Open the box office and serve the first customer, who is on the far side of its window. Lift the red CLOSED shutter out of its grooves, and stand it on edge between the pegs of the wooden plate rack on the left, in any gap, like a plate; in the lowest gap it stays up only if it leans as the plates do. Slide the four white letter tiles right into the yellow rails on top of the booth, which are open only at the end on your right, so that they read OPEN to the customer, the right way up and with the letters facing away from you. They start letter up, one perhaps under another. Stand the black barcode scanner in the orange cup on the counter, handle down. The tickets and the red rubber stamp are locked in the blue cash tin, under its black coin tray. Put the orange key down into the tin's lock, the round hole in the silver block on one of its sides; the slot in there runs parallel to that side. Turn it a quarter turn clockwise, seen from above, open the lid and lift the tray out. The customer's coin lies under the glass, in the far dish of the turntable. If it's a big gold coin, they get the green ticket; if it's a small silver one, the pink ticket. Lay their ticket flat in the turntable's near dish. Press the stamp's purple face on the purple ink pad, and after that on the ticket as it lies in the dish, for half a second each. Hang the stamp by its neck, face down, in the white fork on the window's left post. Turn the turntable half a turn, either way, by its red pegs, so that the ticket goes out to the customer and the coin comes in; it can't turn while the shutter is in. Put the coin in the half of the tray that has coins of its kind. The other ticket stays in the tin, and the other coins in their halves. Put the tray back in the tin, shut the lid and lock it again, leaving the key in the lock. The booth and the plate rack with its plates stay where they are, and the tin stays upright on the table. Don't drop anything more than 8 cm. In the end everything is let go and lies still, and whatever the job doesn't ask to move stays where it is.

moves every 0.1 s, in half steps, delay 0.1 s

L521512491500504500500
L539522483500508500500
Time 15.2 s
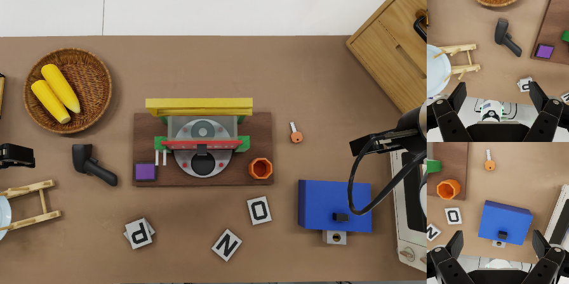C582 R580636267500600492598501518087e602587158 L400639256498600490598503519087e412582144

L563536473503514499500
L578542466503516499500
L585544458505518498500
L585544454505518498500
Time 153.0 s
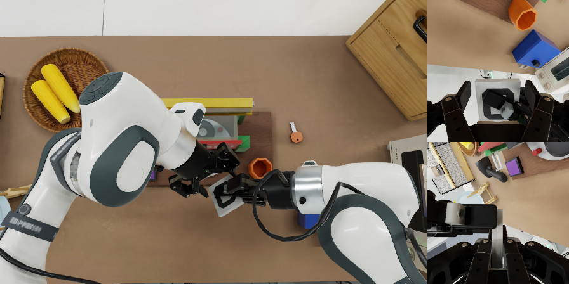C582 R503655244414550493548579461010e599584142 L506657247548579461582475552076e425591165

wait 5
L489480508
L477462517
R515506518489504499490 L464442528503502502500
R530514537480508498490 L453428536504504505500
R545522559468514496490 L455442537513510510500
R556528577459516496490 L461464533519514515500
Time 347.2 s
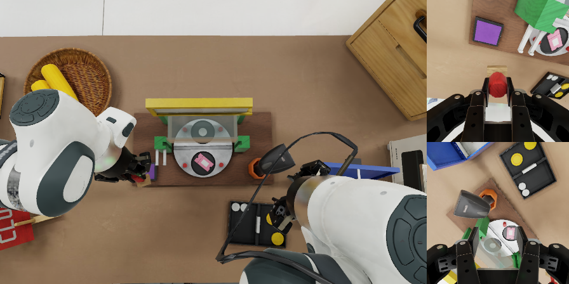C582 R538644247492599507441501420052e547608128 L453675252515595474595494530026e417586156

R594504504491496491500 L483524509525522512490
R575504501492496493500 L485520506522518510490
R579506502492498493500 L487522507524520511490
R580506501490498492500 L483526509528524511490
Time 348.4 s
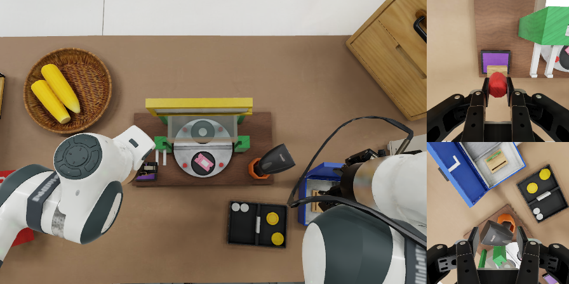C582 R561644250498600500441499419052e551604135 L449690256498600497600503504026e419584150

R500504496 L493520501506504501490
R499504497 L495522502506502501490
L496522503506502501490
L496520503505502498490
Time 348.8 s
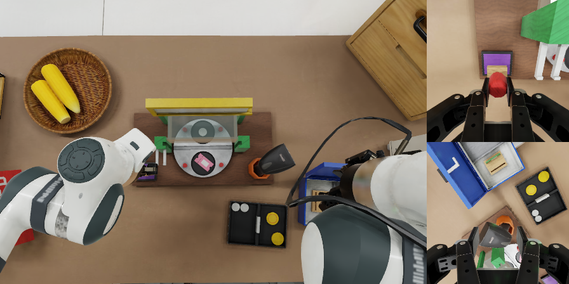C582 R561645249499600499442499419052e550604135 L449692256497600498600503503026e419584150

L498516503
L500512504
L500508504
L500508504
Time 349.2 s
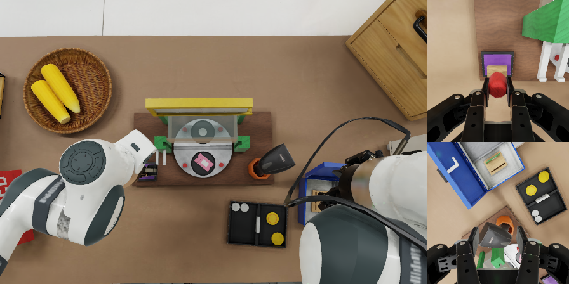C582 R560645249499600499442499418052e550604134 L448693255497600498600503503026e419584150

L500508504
L498506503
L499504502
hold
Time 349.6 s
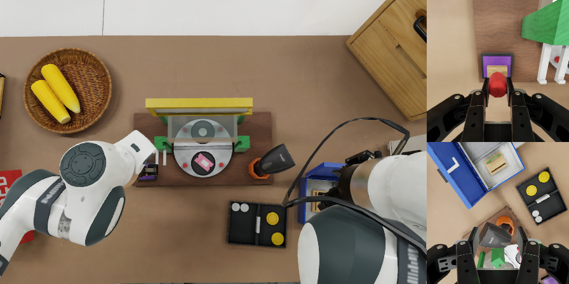C582 R560645249499600499442499418052e550604134 L449694256497600500600503502026e419584150

hold
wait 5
L499512497
L499524497
L497526496
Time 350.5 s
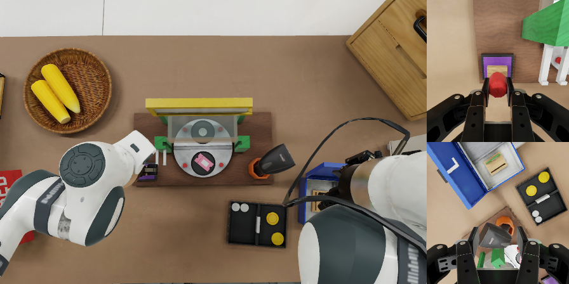C582 R561645249499600499442499419052e550604134 L448695256497600500600502502026e419584150

L498528499
L499528502
L501522503
L501524503
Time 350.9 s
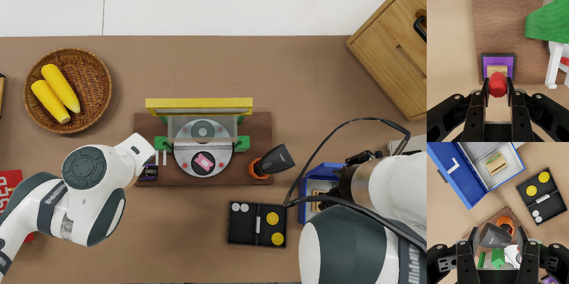C582 R561645249499600499442499419052e550604134 L448698255498600500600502502026e419584150

L500524504
L500522504
L500524504
L500524504
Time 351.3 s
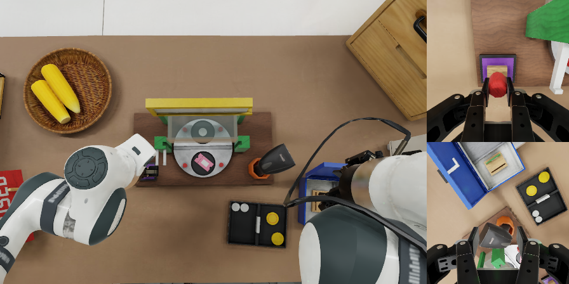C582 R561645249499600499442499419052e550604134 L448700255498600500600502503026e418584151

L500524504
L500524504
L500524504
L500524504
L501524503
L501524503
L501524503
L501524503
L501524503
L501524503
L501524503
L501524503
L501524503
L501524503
L501524503
L501502503
L499480502
L507460472497510501490
L512440441497518501490
L537442425496528503490
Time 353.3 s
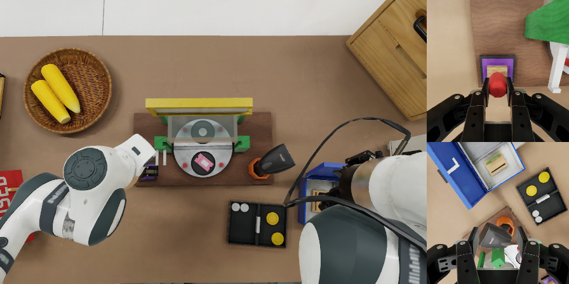C582 R561645249499600499442499419052e550604134 L448698255498600501600502500026e419584150

L558450416496532503490
L567466421496532503490
L578480438495530502490
L583488454495530502490
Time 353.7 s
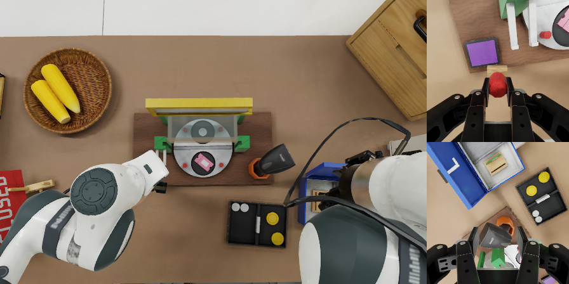C582 R561645249499600499442499419052e550604134 L458691246498600502598503483026e421582141

L565492470493522501490
L569492483493522501490
L574490495493522501490
L588490510493528501490
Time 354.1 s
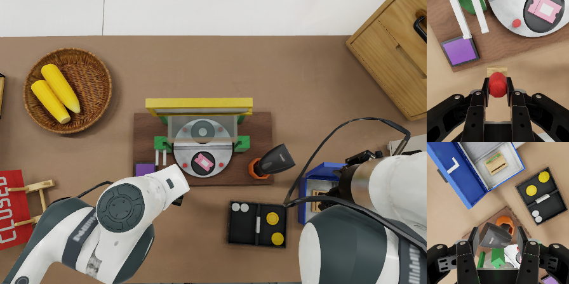C582 R561645249499600499442499419052e550604134 L466691243498600503596503472026e422582139

L598490522493530501490
L593494531492530502490
L582494550491532504490
L574496569491532504490
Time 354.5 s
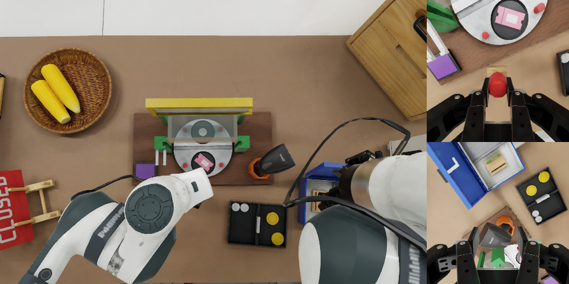C582 R561645249499600499442499419052e550604134 L480689245499600503590502457026e423584146

L566496578491530504490
L556500584491528504490
L548502579491524504490
L539504570491520504490
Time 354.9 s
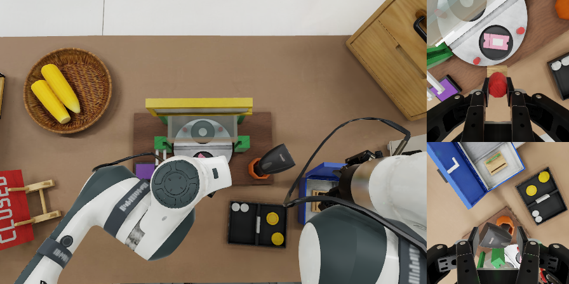C582 R561645249499600499442499419052e550604134 L488688254499600503584502445026e425587156

L531502559493516505490
L523500545494512503490
L515508531495508504490
L507514520495506504490
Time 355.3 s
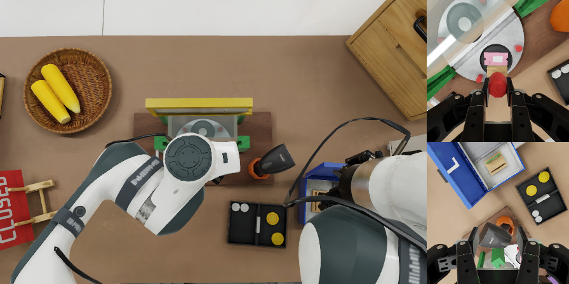C582 R561645249499600499442499419052e550604134 L492689262500600502579501439026e426591166

L504518514494504506490
L503518511494502506490
L503518511497502505490
L501518510
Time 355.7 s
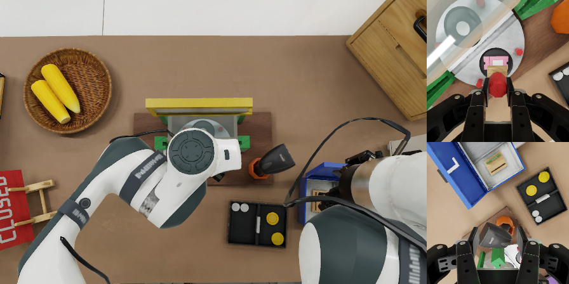C582 R561645249499600499442499419052e550604134 L493692262500600500578501437026e426592168

L500516512
L500512512
L502508513
L502504513
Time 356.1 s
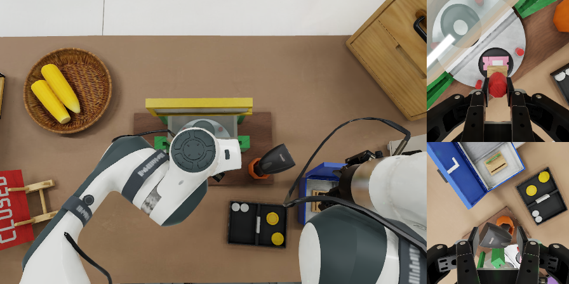C582 R561645249499600499442499419052e550604134 L492693262499600499578501437026e426593169

L502502513
L502502513
L502502513
L503502511
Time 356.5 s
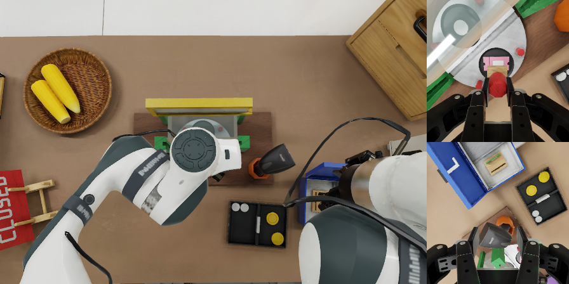C582 R561645249499600499442499419052e550604134 L492694263498600500577501437026e426593170

L502502508
hold
hold
L497498496
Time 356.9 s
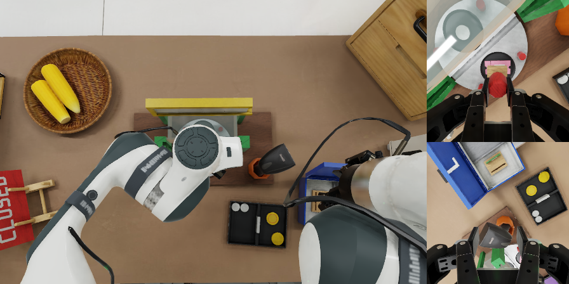C582 R561645249499600499442499419052e550604134 L493694264498600500577502437026e426594171

L498496495
L498496495
L497498496
L497498496
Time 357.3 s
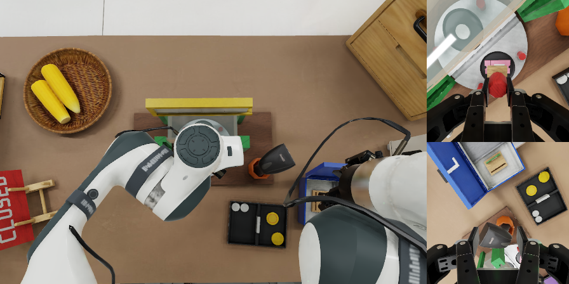C582 R561645249499600499442499419052e550604134 L493694264498600500578502437026e427594171

hold
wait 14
L497514498
L497528498497500501490
L498534499
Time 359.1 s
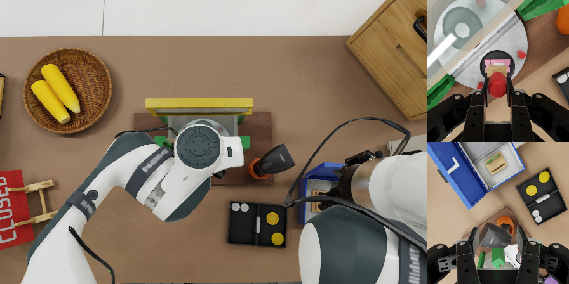C582 R561645249499600500442499419052e550604134 L492694263497600499578502437026e427594171

L501536503
L505536507
L508536511
L510530515
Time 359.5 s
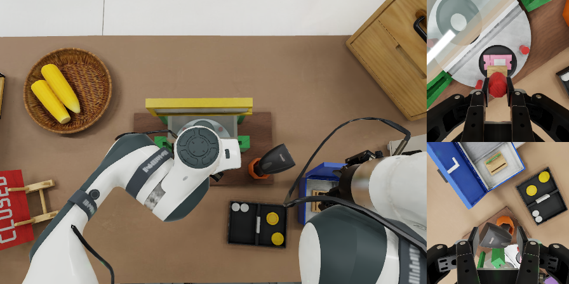C582 R561645249499600500442499419052e550604134 L491698261495600497578502437026e427594171

L514530517
L514530517
L516526516
L515526515
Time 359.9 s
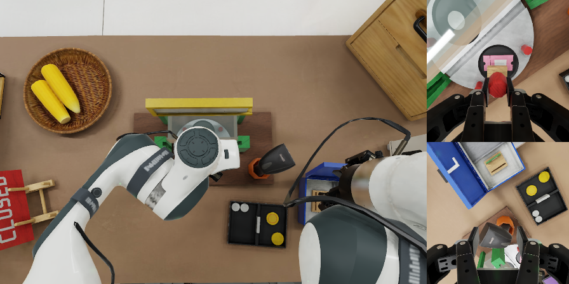C582 R561645249499600500442499419052e550604134 L490700261495600497578502437026e427595172

L516528516
L516524516
L516520516
L515518515
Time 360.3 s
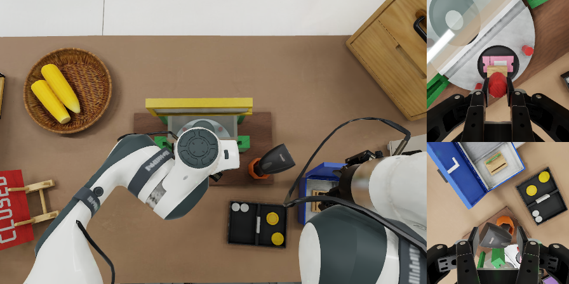C582 R561645249499600500442499419052e550604134 L490701261495600497578502437026e427595172

L515518515
L513518514
L508518511
L504518509
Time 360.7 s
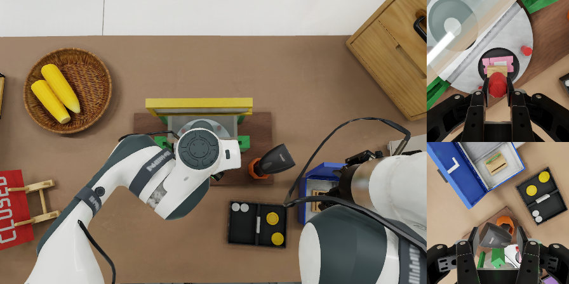C582 R561645249499600500442499419052e550604134 L492701262497600498578502437026e427595173

L502518508
L502518508
L502518508
L502518508
L502518508
L502518508
L502518508
L502492508
L502466508
L493438487500486500490
L484408466500474500490
L470400438498460499490
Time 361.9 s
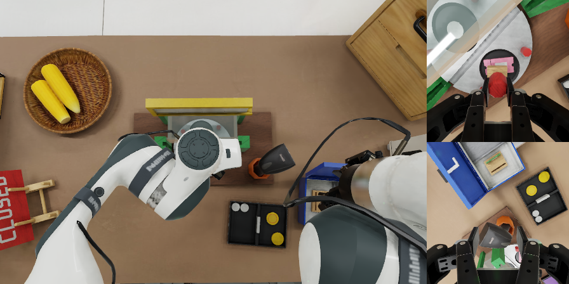C582 R561645249499600500442499419052e550604134 L492699263497600500579502439026e427594171

L460402416498452499490
L438422413498446499490
L422440418497444501490
L407460437498442499490
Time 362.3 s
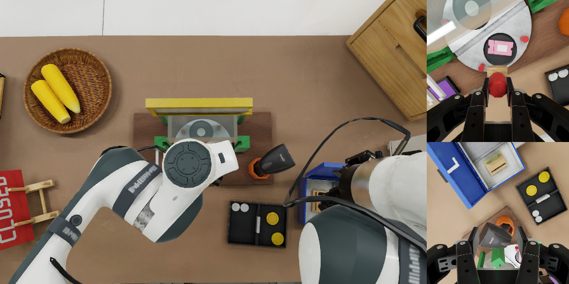C582 R561645249499600500442499419052e550604134 L488687256497600500591503459026e425589161

L397476454497442498490
L424486467497458498490
L432492478497464496490
L446496486498468495490
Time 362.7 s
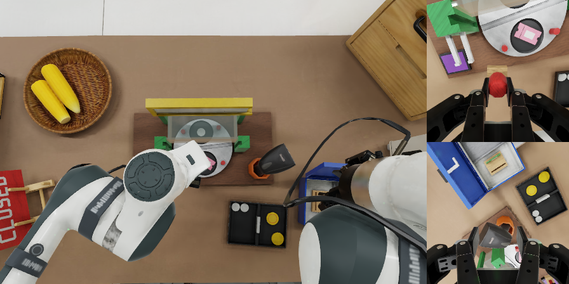C582 R561645249499600500442499419052e550604134 L474684252496600500598504483026e423585151

L450496491498470495490
L457496495498474495490
L476494494501482494490
L490492501501488494490
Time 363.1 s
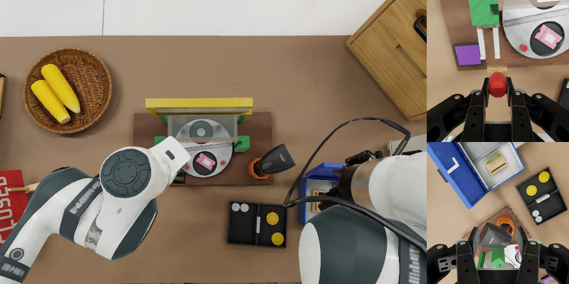C582 R561645249499600500442499419052e550604134 L465684252495600498600505498026e421584148

L499492506501492494490
L503492511501494494490
L503492515499496493490
L503492520499496493490
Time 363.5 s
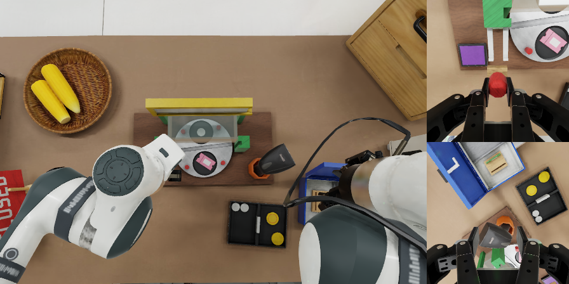C582 R561645249499600500442499419052e550604134 L464684253495600499600505500026e421584148

L505492524499496493490
L508492527499496493490
L511494525498498495490
L513494521498498495490
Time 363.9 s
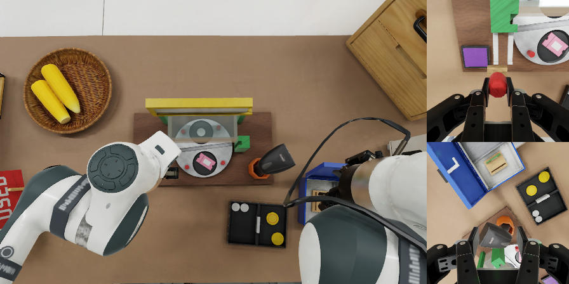C582 R561645249499600500442499419052e550604134 L462684254496600499600504502026e421584149

L514496517
L511494513
L512494511
L510492510
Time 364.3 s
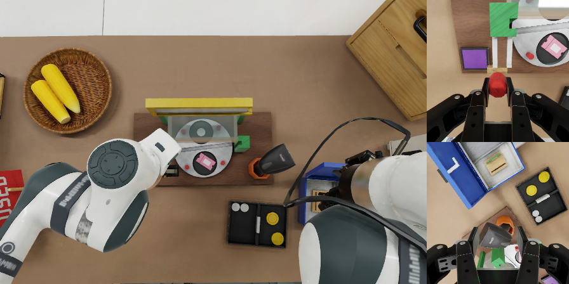C582 R561645249499600500442499419052e550604134 L463684255496600499600504502026e421584150

L510494508
L509496505
L507498499
L506500497
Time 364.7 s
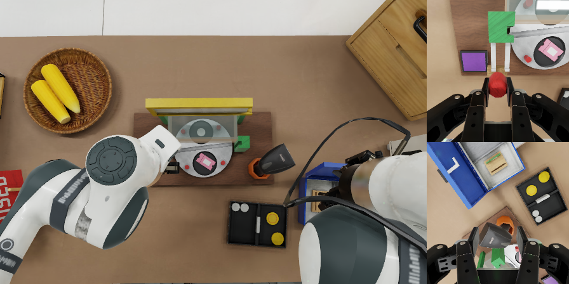C582 R561645249499600500442499419052e550604134 L464684257497600499600503503026e421584151

L504500493
L501498494
L498498495
L498498495
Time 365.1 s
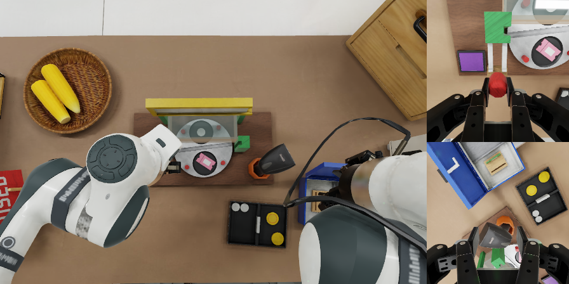C582 R561645249499600500442499419052e550604134 L464684257498600499600502503026e421585152

L497498496
L497498496
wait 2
L494498503
L489498508
L488498514
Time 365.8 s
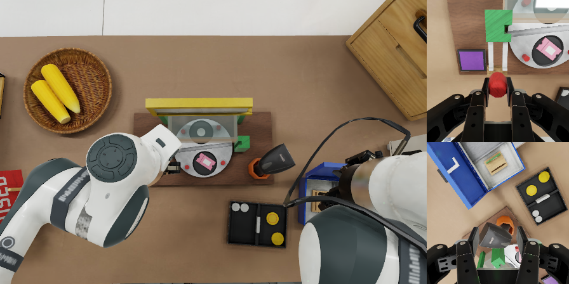C582 R561645249499600500442499419052e550604134 L464684257498600498600502503026e421585152

L489498517
L494500519
L496502520
L497504519
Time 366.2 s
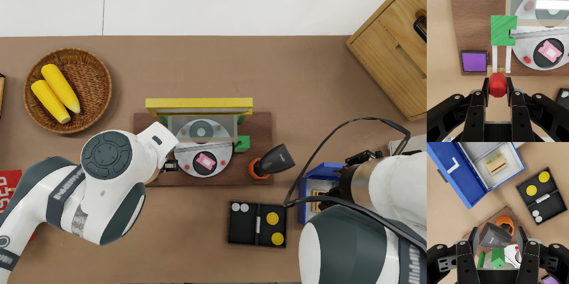C582 R561645249499600500442499419052e550604134 L463683258498600498600502504026e420585152

L496504516
L501504514
L506504515
L509504517
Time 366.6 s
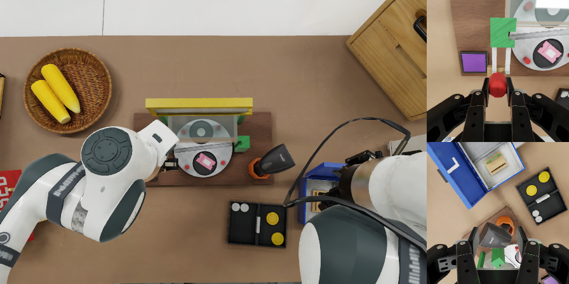C582 R561645249499600500442499419052e550604134 L463683258498600497600502504026e420585153

L512504516
L515504518
L520504518504504500490
L516506516506504501490
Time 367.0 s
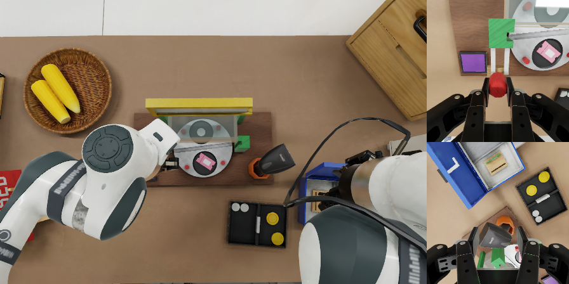C582 R561645249499600500442499419052e550604134 L464683259499600497600501504026e420585154

L511504513505502503490
L503504515505502503490
L497504521
L495504529
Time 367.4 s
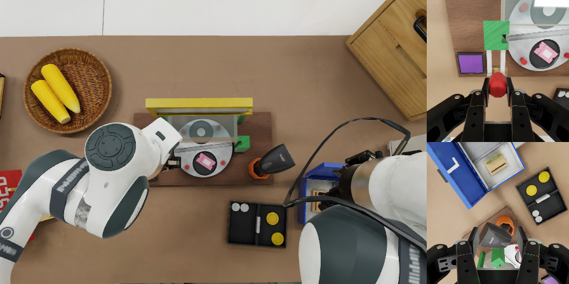C582 R561645249499600500442499419052e550604134 L465683259499600497600501503026e421586155

L493504537505502503490
L495504543505502503490
L494504544505502503490
L494504536505502503490
L494504527504502505490
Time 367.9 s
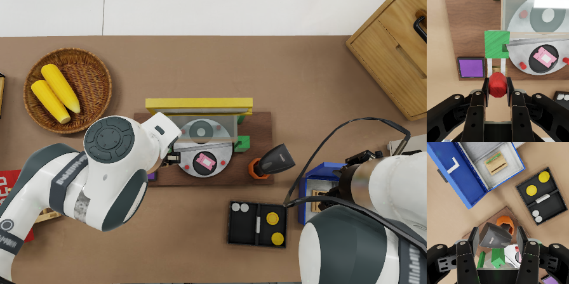C582 R561645249499600500442499419052e550604134 L464683263500600497600500503026e420586157

L495502518504502505490
L495508513504502505490
L494514510504502505490
L494514510504502505490
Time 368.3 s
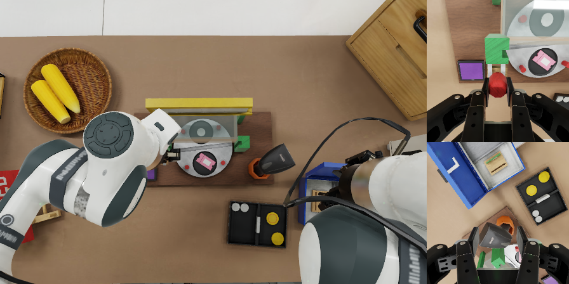C582 R561645249499600500442499419052e550604134 L464683264500600497600500503026e420587159

L494520510504502505490
L494524510504502505490
L496520511504502505490
L495516513507502504490
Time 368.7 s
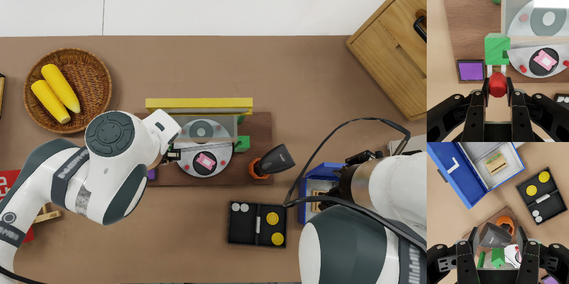C582 R561645249499600500442499419052e550604134 L464685264500600496600500503026e420587159

L495512513507502504490
L495510513507502504490
L495510513507502504490
L495508513507502504490
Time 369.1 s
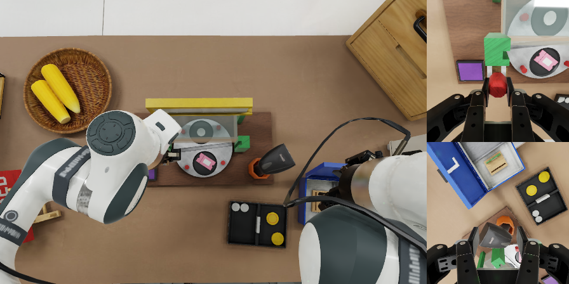C582 R561645249499600500442499419052e550604134 L464685264500600496600500503026e420587160

L497508510507502504490
L498508503
L498506499
L500504496
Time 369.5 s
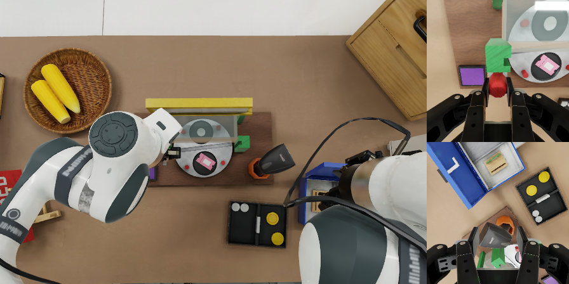C582 R561645249499600500442499419052e550604134 L464686266498600499600502502026e420588160

L498500495
L498500495
L498500495
L498500495
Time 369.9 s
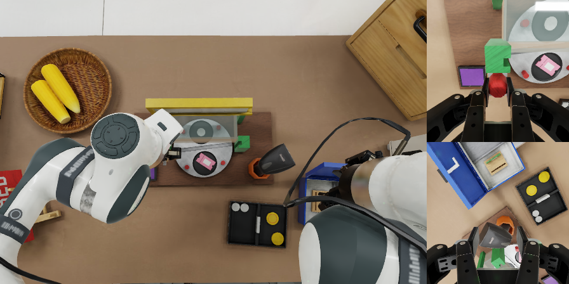C582 R561645249499600500442499419052e550604134 L464687266498600499600502502026e420588160

L498500495
L497498496
L497498496
L497500496
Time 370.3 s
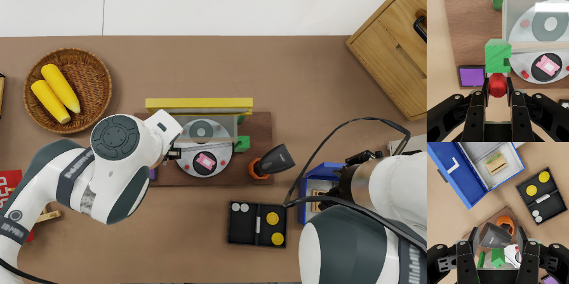C582 R561645249499600500442499419052e550604134 L464687266498600500600502502026e420587160

L499500497
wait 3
L500498500498500499518
L500498500498500499518
L500498500498500499518
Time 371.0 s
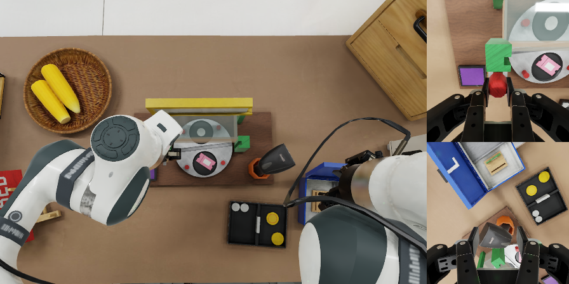C582 R561645249499600500442499419052e550604134 L464687265498600500600502502033e420587159

L500498500498500499511
hold
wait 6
L502474501
L503452502
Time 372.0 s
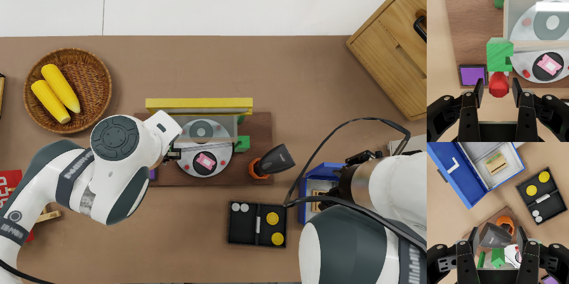C582 R561645249499600500442499419052e550604134 L463686265498600499600502503044e420587159

L510424490505500498500
L517406477512500500500
L528432449525502500500
L536462424534502501500
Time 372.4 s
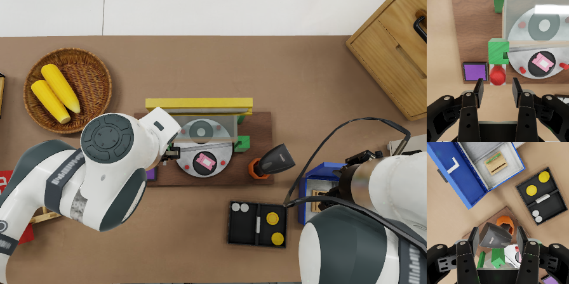C582 R561645249499600500442499419052e550604134 L465675265498600504600502502044e421585153

L532494422534500501500
L529524418540498502500
L527540419546498500500
L528558433552498501493
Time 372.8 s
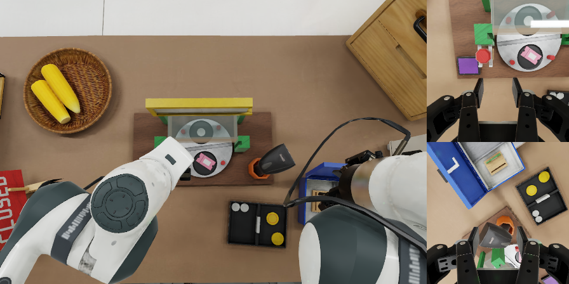C582 R561645249499600500442499419052e550604134 L473674255498598520600502502044e422582138

L527570447558500502494
L524580472557500504486
L524588493554500502492
L518574505541502500492
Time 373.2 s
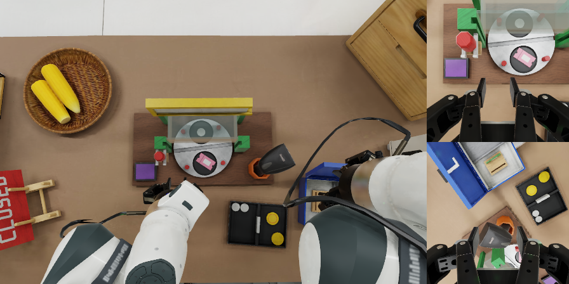C582 R561645249499600500442499419052e550604134 L478684250495589545600504503029e424582129

L516570516529502498500
L518564521519502495500
L520560525515504494500
L526552519509504491500
